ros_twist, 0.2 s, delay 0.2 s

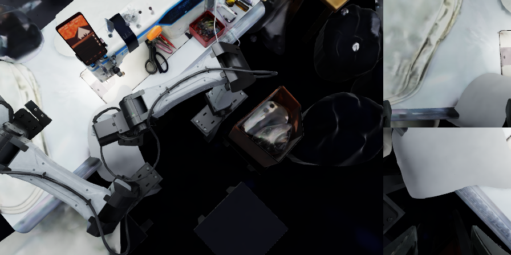R 123 73 165, 21 19 -96, 72 -69 2, 47. L 284 253 308, 47 -1 -88, -2 -100 0, 98. Camera -117 42 1075, 13 -12 -98, -70 -72 0

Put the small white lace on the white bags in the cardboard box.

right_twist: {linear: {x: -0.005, y: 0.076, z: -0.083}, angular: {x: -0.13, y: -0.04, z: 0.16}}
right_gripper: {position: 0.046}
left_twist: {linear: {x: 0.000, y: 0.000, z: 0.000}, angular: {x: 0.00, y: 0.00, z: 0.00}}
left_gripper: {position: 0.098}
